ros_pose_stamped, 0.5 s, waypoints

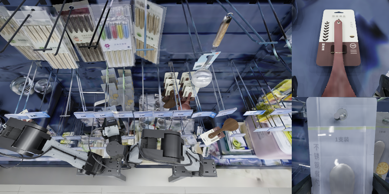R 203 164 965, 98 22 1, 22 -98 4, 62. L 187 659 831, 57 52 -63, 68 -73 1, 93. Camera -102 -6 1707, 49 1 -87, 1 -100 -1
right_pose: {position: {x: 0.2029, y: 0.1640, z: 0.9650}, orientation: {x: -0.699, y: -0.090, z: -0.706, w: 0.065}}
right_gripper: {position: 0.0619}
left_pose: {position: {x: 0.1871, y: 0.6594, z: 0.8310}, orientation: {x: -0.840, y: -0.333, z: -0.400, w: 0.154}}
left_gripper: {position: 0.0933}

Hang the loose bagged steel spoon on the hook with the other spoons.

right_pose: {position: {x: 0.2193, y: 0.1699, z: 0.9581}, orientation: {x: -0.700, y: -0.083, z: -0.707, w: 0.057}}
right_gripper: {position: 0.0574}
left_pose: {position: {x: 0.1872, y: 0.6596, z: 0.8312}, orientation: {x: -0.840, y: -0.333, z: -0.400, w: 0.154}}
left_gripper: {position: 0.0937}
